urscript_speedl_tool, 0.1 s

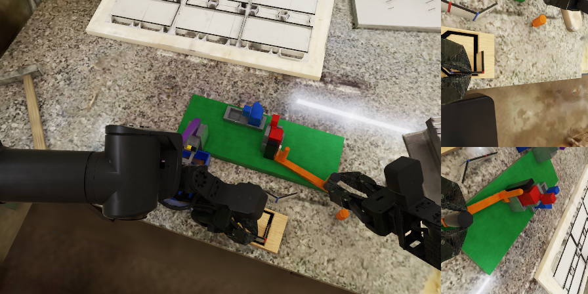R 252 703 252, -37 67 65, 87 1 50, 22. L 66 724 141, 54 82 -21, -37 1 -93, 4. Camera 796, 0 90 43, 100 0 0

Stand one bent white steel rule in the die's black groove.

speedl(in_tool([0.000, 0.000, 0.000, 0.00, 0.00, 0.00]), a=5) # right
rq_move(255) # right
speedl(in_tool([0.000, -0.003, -0.001, 0.00, 0.00, 0.00]), a=5) # left
rq_move(255) # left
